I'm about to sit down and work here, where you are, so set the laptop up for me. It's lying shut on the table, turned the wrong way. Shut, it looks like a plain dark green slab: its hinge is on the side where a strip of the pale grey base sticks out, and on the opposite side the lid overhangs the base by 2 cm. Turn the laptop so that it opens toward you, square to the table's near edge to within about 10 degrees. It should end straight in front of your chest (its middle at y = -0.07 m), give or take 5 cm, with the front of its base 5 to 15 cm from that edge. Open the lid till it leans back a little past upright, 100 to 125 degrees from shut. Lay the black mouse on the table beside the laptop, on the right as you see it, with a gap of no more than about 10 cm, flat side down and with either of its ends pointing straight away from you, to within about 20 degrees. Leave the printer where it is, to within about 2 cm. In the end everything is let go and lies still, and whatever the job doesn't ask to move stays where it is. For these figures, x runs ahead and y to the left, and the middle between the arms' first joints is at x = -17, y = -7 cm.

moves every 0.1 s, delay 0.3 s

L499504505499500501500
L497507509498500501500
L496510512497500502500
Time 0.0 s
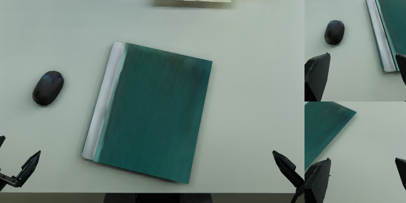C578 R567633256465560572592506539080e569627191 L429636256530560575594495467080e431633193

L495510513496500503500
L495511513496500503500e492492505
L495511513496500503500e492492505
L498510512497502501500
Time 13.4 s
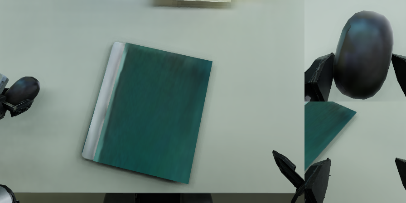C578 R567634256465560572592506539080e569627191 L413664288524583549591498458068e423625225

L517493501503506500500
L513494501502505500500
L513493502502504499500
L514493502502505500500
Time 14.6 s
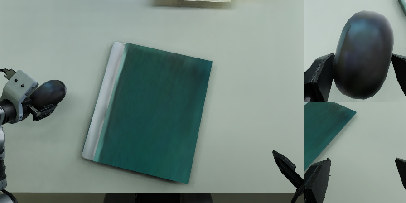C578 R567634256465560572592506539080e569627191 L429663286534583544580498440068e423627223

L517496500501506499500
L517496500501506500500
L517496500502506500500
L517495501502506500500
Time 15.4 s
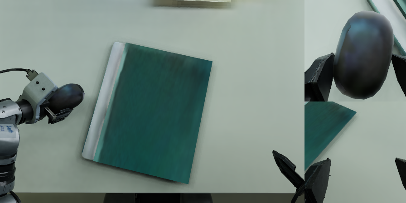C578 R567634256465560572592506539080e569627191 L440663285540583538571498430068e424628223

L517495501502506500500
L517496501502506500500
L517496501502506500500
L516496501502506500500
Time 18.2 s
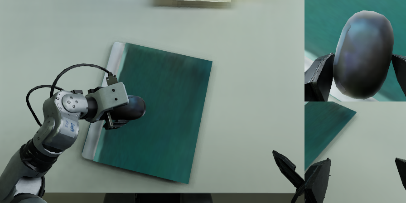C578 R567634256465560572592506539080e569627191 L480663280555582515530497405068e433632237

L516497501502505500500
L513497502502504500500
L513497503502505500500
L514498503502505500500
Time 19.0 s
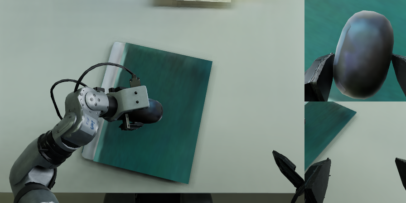C578 R567634256465560572592506539080e569627191 L491663278556582507517497402068e438633243

L513497503503505500500
L512496504502504499500
L508496504502503499500
L506499504502502499500
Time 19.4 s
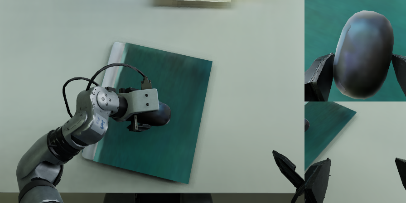C578 R567634256465560572592506539080e569627191 L495664277556583503511497401068e441633245

L504501504503502500500
L504502505503502500500
L503503504503502499500
L503503504502502499500
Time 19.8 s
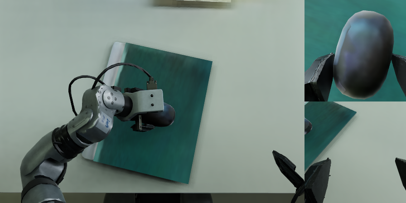C578 R567634256465560572592506539080e569627191 L497665277557582501508496400068e442633246

L503502504
L503501504
L503500504503501499500
L502500503
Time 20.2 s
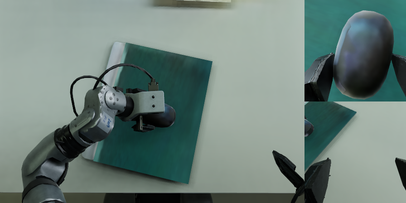C578 R567634256465560572592506539080e569627191 L498668277556583500506496400068e442634245

L502500504
L503499504502501499500
L503499504
L503500503
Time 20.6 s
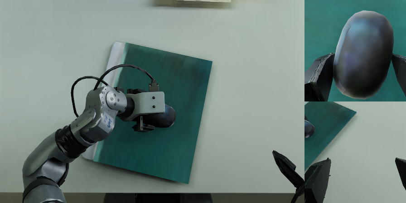C578 R567634256465560572592506539080e569627191 L498669277557582500505497400068e442634245

L502500503
L502501504
L502500504
L502501504
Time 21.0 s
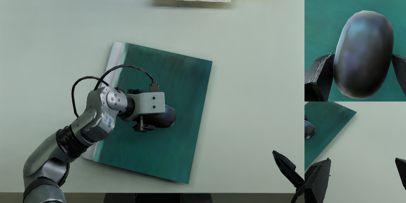C578 R567634256465560572592506539080e569627191 L498670277557582500505497400068e443635244

L502501503
L501500503501501500514
L500500502501500500512
L501499502501500500508
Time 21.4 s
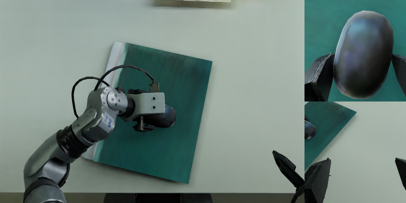C578 R567634256465560572592506539080e569627191 L498671278557582501504498400068e443635244

L502497503
L502496503
L502497503
L501497502
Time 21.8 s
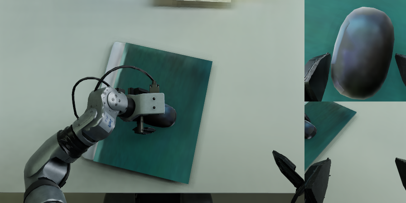C578 R567634256465560572592506539080e569627191 L498672277557582500504497400079e443635244

L501498502
L500498502
hold
hold
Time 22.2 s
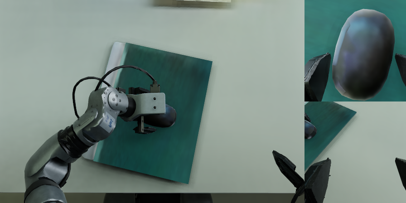C578 R567634256465560572592506539080e569627191 L498671278557582500504498400079e443635244

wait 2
R496501501500498499500 L496495500
R492503503499496499500 L493490500
R489504504499495498500 L491487499
R488505504499494498500 L492486498
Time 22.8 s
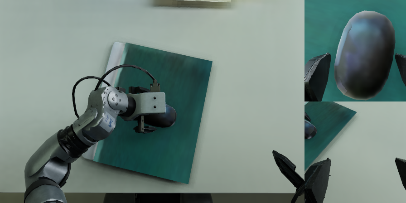C578 R566634256465560572592506539080e569628192 L498671278557582501504499400079e443635244

R487505503499494498500e502496499 L492486498
R487505504499494498500e503494499 L492485498
R490502502499495499500 L495490498
R489503502500495500500 L493491500500499499500
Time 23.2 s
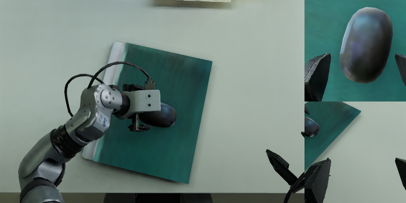C578 R563635258463562569590505544080e570627192 L494666279556583502505500400079e440633244

R488504503499494499500 L491492503500497498500
R486505504499493498500 L488490505500496497500
R485505504499493498500 L489491504499496497500
R485506503499493499500 L488491504499496497500
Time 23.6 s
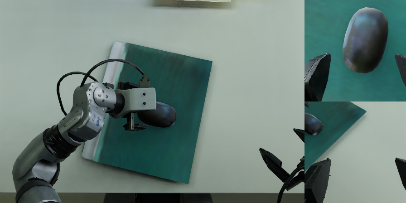C578 R560636258460563566587504549080e571626193 L492662280557582504506501400079e438631244

R489504502499495499500e504494501 L491494502499497498500
R488505503499494498500e505493502 L492497505500496498500
R485504504499493499500 L492500508500494497500
R483506505499493499500 L490502510500492496500
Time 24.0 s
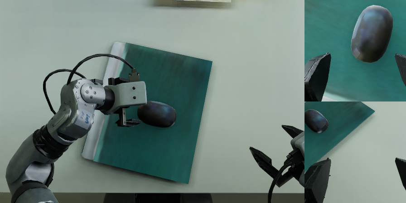C578 R555638260456565562583502556080e572626195 L488659282559580508512501401079e436630243

R483506505499492498500 L489502512500491496500
R486506503498493498500 L492501510500493497500
R486506503498493498500 L492501510500493497494
R485506503498493499500e506493507 L492502510500492496494
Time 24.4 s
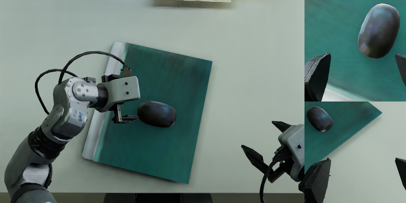C578 R550639262453566558578501562080e573625197 L485659285561578513519501402079e435631242

R484506503499493498500e507492508 L491503511500492495488
R483506504499492499500 L491502512501492495488
R486505504499494500500 L493502509500493496488
R486504504499494499500 L493501509500493496488
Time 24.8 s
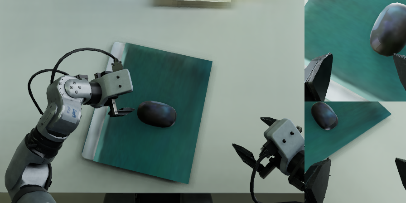C578 R545642263450569553572500569080e575624201 L481659290562576520529501404067e435632241

R486505504498494499500 L492502510500493496488
R484506504498493498500 L491502511501492496488
R484508503498492498500e505493514 L491502511501492496488
R487507502498494499500e505492510 L493502508500493496488
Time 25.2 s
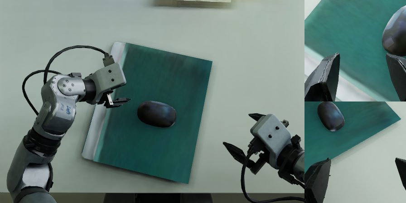C578 R540643265447570548567499575080e577622205 L479660294563573527538501407049e436633240

R486505503498494499500 L493502509500493496488
R485504504499493499500 L493502510500493496488
R485506504498493498500 L492503511500492496488
R485508503498493498500 L491503511500492496488
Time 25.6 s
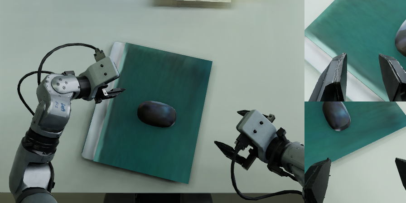C578 R536645266446572543561498579080e578621210 L476660297563570533545501411034e436634239

R488506503498494499500 L493502508500493496488
R488507502498494498500 L493502508500493496489
R487506505499494498500 L492502509501493496491
R486506506499494497500e499495519 L491503511501493496493
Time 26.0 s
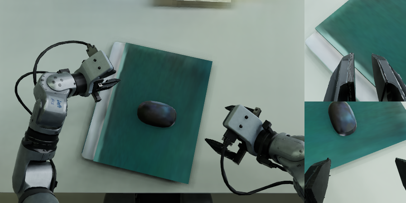C578 R531647267443574537554499584080e578620216 L473660301562568539554500416016e437635239

R487507505498494497500e499494519 L491502511501492496495
R488506503498494499500 L493502509500494497500
R487506503498494499500 L494501509501494496500
R487505505499494498500 L493501511501493496500
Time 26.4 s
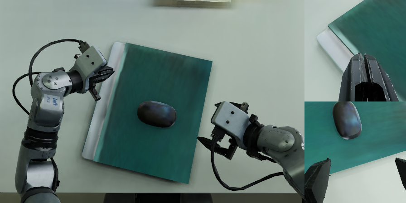C578 R526648269444576532547497588080e578620222 L470661305561565546562498421000e438636239

R486505506500493497500 L493499512502492496500
R487507505499493497500 L492500512501492496500
R489505505500495498500 L494499510501494496500
R489505506500495498500 L494500510501494496500
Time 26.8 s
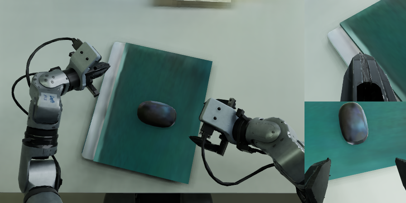C578 R521651270442578525538499592080e576619229 L466662309558562553569496428000e439636240

R489504506500494498500 L494500510502494497500
R489503507500494498500 L495500511502494497500
R489503506500495498500 L495500510502495497500
R489502506501495499500 L496500509501495497500
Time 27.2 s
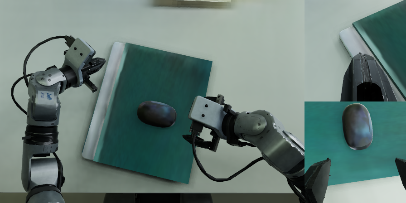C578 R517652271442579520532499595080e574620234 L464663312556560558575494434000e440637241

R491502506501496498500 L496500508501496497500
R494500505501497499500 L499499505501498498500
R494499505501497499500 L500502503
R494499505501497499500 L502503502
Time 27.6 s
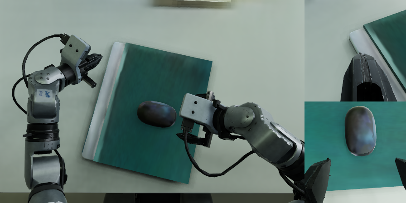C578 R514654272443581515527500596080e572620238 L462663316553558562579493439000e441637242

R492498507502497500500 L502505502501500499500
R493498506502497500500 L502504502
R494498506502497500500 L502504501
R494497506502497500500 L501504501
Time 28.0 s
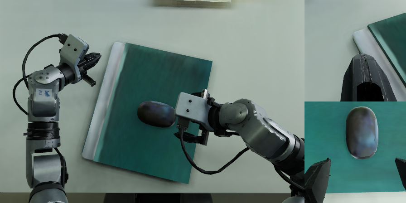C578 R512655273443582512523501597080e570620241 L461665316553557563580492440000e442637242

R494497506502498500500 L501504501
R494497505502498500500 L501505500500500500500
R494497505503498500500 L502503501
R494497506503498500500 L502503501
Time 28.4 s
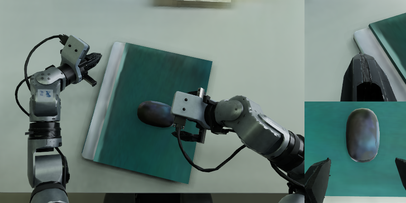C578 R511656273444582510521502598080e569620242 L461667317553556564580491441000e443637242

R494496506503497500500 L501504501
R494496506502497500500 L501503501
R494496505502498500500 L502503501501500500500
R494496506502498500500 L502502501
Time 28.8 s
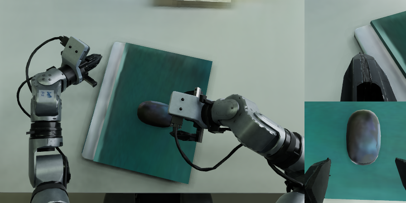C578 R509657274444582509518501598080e568620243 L461668317553556564581491442000e443637242

R494496506502498500500 L502503501
R495497506502498500500 L501504500
R495496505503498500500 L501503501
R496495505503499500500 L502501501
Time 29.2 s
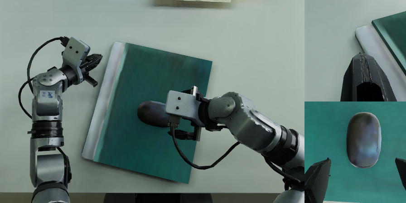C578 R508657274444583508517502599080e567620245 L461669317553556564581491442000e444637242

R497494505503499500500 L503499501
R497494505 L503498500
R497495505 L503498500
R498496503 L503498501
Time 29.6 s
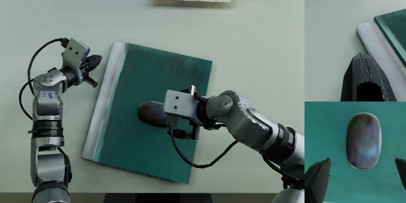C578 R507657274445583507515502599080e566620245 L460671317552556564581490442000e444637243

R499498502
R500498501
R500498501
hold
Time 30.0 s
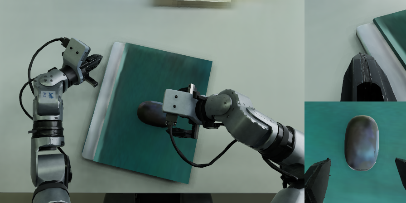C578 R507657275445583508515500599080e566619246 L461670317553556564581491442000e444637243

hold
hold
hold
hold
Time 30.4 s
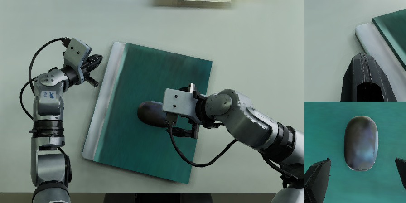C578 R507656275445583509515500599080e566619246 L461670317553556564581491441000e444637243

R497506501
R495511501
R493516501500501500500
R495517501
R495515500
R495514501
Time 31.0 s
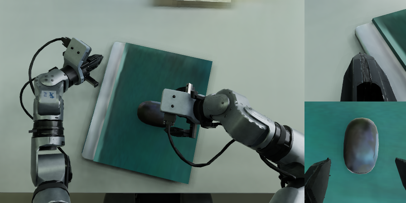C578 R505658275444582509515499599080e565621246 L461670317553556564581491441000e444637243

R494513500
R495512500
R496511499
R496510499
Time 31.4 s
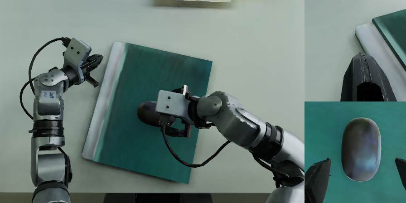C578 R503663276444582509515499599080e563623246 L461670317553556564581491441000e444637243

R496510499
R497508499
R497508499
R497508498
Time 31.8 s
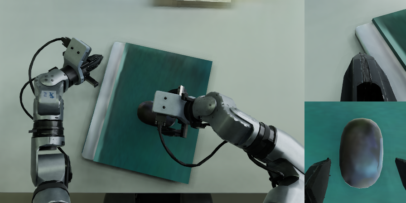C578 R502665276444582509516499599080e561625247 L461670317553556564581491441000e444637243

R497508498
R497507498
R497507498
R497507498
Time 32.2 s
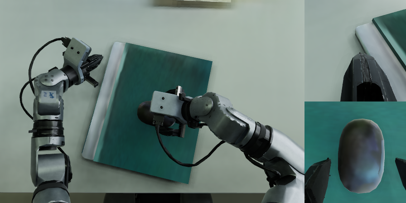C578 R501667277444583510516499599080e560625247 L461670317553556564581491441000e444637243

R497507498
R497507498
R497507498
R496507498
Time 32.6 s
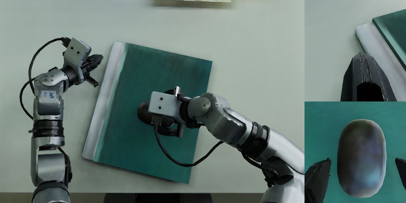C578 R500668277444583510516499599080e560626247 L461670317553556564581492441000e444637243

R496507498
R497507498
R499505498499500500494
R499504498499500500494
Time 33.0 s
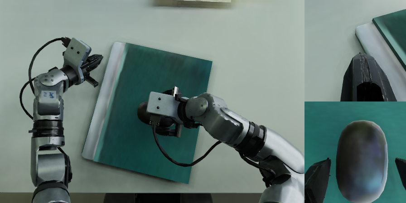C578 R499669277444583510516499599080e559627247 L461670317553556564581492441000e444637243

R499503497499500500488
R499503497499500500488
R499503497499500500488
R499502498499500500488
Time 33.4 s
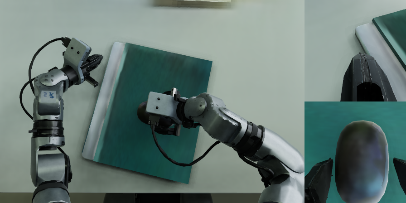C578 R499670277444583510516499599070e558627247 L461670317553556564581492441000e444637243

R500502498499500500494
R500502498499500500494
R500502498499500500494
R500502498499500500504
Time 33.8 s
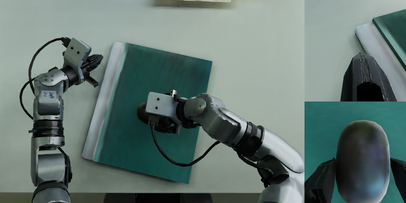C578 R498670277444582510516499599066e558627247 L461670317553556564581492441000e444637243

R501502498
R501502499
R501502499
R501502499
R501502499
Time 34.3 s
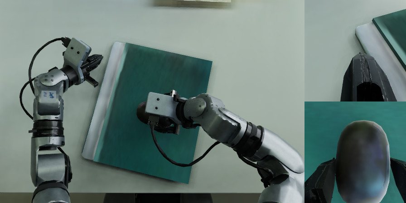C578 R498670277444582510516499599066e558627247 L461670317553556564581492441000e444637243

R501502499
R503488499500504499500
R506475500499508499500
R510476501500510500500
R512482504501510501500
R515490504502510501500
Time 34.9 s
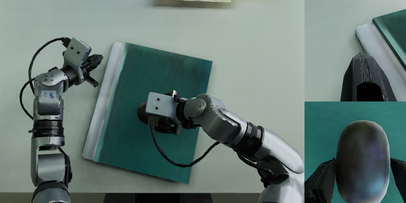C578 R499668276446584511520501598066e559627246 L461670317553556564581492441000e444637243

R516492505502509501500
R513492505502507502500
R512493505502507502500
R513494505502508501500
